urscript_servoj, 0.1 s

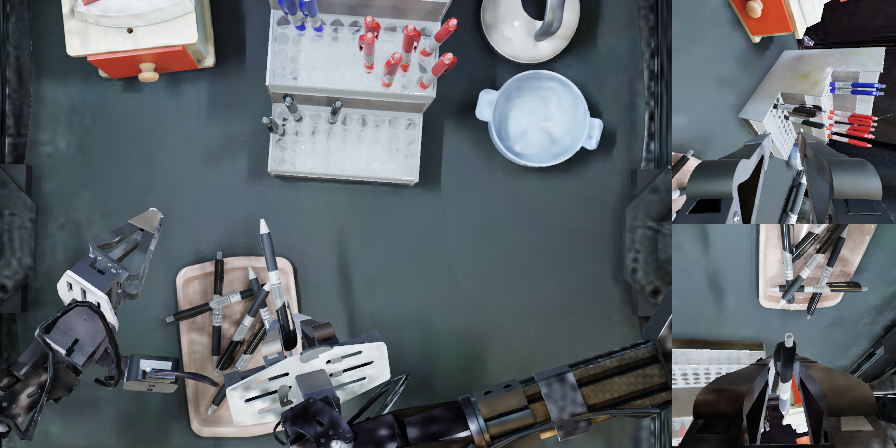R joints 20 26 -19 -28 75 -75, -89 45 168, 37 28 -88, -24 95 20, 13. L joints -39 -12 49 64 77 -34, 13 183 176, 72 -50 -48, 38 -30 88, 19. Camera 1 1 852, 2 -1 -100, 1 -100 1
servoj([0.3466, 0.4548, -0.3350, -0.4850, 1.3118, -1.3171]) # right
rq_move(200) # right
servoj([-0.6814, -0.2073, 0.8617, 1.1115, 1.3363, -0.5985]) # left
rq_move(174) # left

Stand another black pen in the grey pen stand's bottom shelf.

servoj([0.3566, 0.4174, -0.3006, -0.5462, 1.3324, -1.1143]) # right
rq_move(255) # right
servoj([-0.7259, -0.1954, 0.7973, 1.0130, 1.3488, -0.3965]) # left
rq_move(178) # left
